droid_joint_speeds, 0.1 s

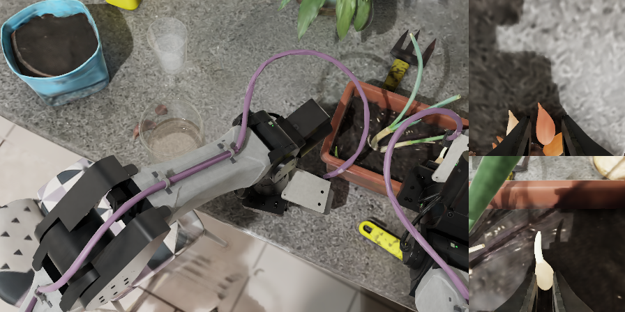R joints -18 74 35 -4 0 0, 334 -335 124, 69 -22 -69, -30 -95 0, 11. L joints -45 131 95 -50 7 55, 300 -101 14, -3 -15 -99, -98 18 0, 22. Camera 78 -56 854, 32 3 -95, 10 -99 0

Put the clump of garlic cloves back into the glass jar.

[0.00, 0.00, 0.00, 0.00, 0.00, 0.00, 0.89, -0.01, 0.01, 0.01, -0.01, 0.00, -0.01, 0.76]
